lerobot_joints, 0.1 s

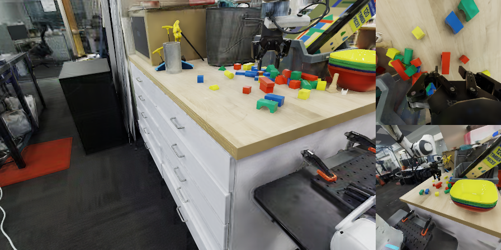R joints -1 6 -3 -131 1 137 14, 522 -44 95, 0 0 -100, 36 93 0, 64. Camera -94 569 306, 81 -34 -48, -42 -90 -6
{"j1.pos": -1.4, "j2.pos": 6.1, "j3.pos": -3.4, "j4.pos": -131.0, "j5.pos": 1.5, "j6.pos": 137.3, "j7.pos": 14.2, "grip.pos": 73}

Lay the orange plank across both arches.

{"j1.pos": -1.5, "j2.pos": 7.2, "j3.pos": -3.4, "j4.pos": -131.4, "j5.pos": 1.7, "j6.pos": 139.1, "j7.pos": 13.7, "grip.pos": 73}
